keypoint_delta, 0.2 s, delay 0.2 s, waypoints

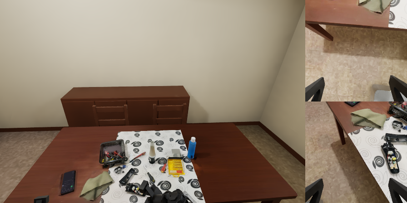R -46 726 405, -71 61 35, 44 0 90, 89. L -423 725 311, -7 87 49, 99 1 14, 89. Base. Head 0 27. Camera 955, 0 45 89, 100 0 0

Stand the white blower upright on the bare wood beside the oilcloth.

R500499501500500500500500500 L500500500499498502499499501 B518509490
